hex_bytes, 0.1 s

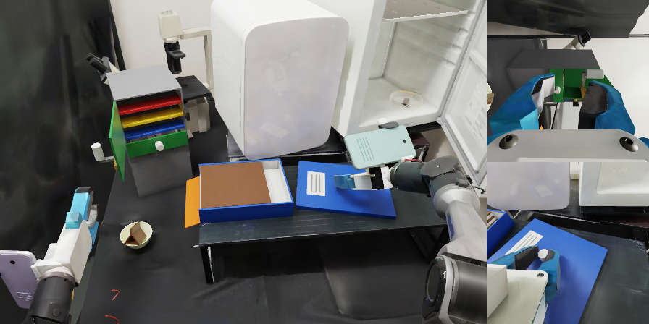R 251 566 659, -25 58 77, 95 -1 31, 23. L -335 522 543, -19 0 98, 0 -100 0, 42. Camera 744, 0 61 79, 100 1 0

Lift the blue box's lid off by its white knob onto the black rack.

7DF7EC80680D7EF800A1D800800800800800800B00
